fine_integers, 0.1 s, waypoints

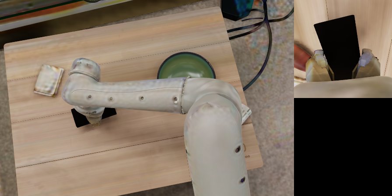R 566 68 61, 0 0 -100, -99 12 0, 71. Camera 243 -26 1250, 26 -7 -96, -24 -97 0
56624,6775,6129,-20824,23517,78,7085

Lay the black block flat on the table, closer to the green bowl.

57346,1438,5129,-23174,21216,-31,3046
